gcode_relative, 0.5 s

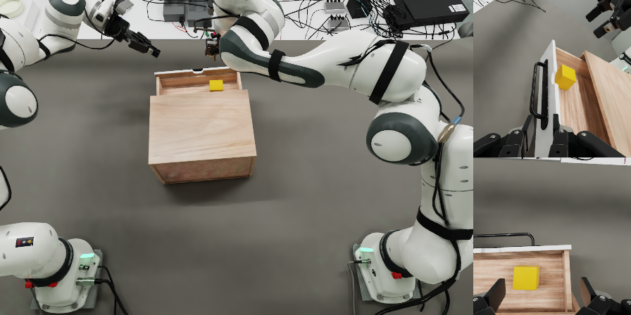R 617 -4 293, 28 3 -96, 7 -100 -1, 89. L 693 259 239, -26 -81 -52, -85 -6 52, 27. Camera -67 -1 1031, 39 -3 -92, -2 -100 2

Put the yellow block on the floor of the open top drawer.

T1 G91 G1 X-0.1 Y-0.4 Z0.7 A-0.2 B0.4 C0.1 S89.0
T2 G91 G1 X0.0 Y0.0 Z0.0 A0.0 B0.0 C0.0 S26.2
